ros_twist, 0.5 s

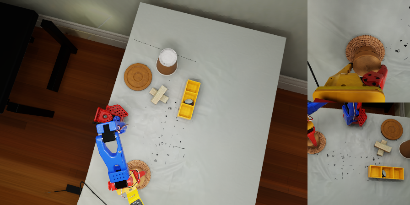R 102 -188 53, 9 -17 -98, 73 68 -5, 61. Camera 136 -7 800, -4 13 -99, 97 26 0

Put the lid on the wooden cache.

twist: {linear: {x: -0.004, y: -0.001, z: 0.013}, angular: {x: 0.00, y: 0.00, z: 0.01}}
gripper: {position: 0.072}
